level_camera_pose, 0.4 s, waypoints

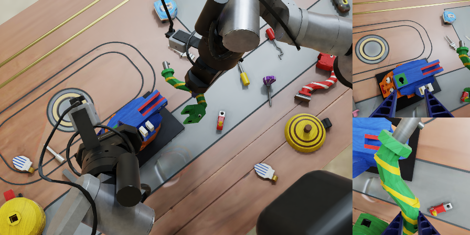R 46 1037 438, -31 95 -10, 58 27 77, 18. L -129 913 309, -12 68 73, 91 -22 35, 35. Camera 1201, 0 94 34, 100 0 0
R512759359469595490558527577018 L468728327488568573591478535035

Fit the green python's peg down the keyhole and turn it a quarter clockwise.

R498744366453586480569550553000 L487731333473562574576467556035
